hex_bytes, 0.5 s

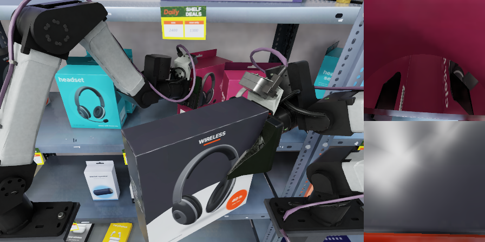R 75 269 284, -87 8 -48, -48 2 87, 62. L 51 333 669, 72 20 66, 68 -1 -74, 75. Camera 424, 1 55 84, 100 -1 0

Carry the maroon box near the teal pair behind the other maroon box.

800800800800800800C3B741981BE748976284B99A
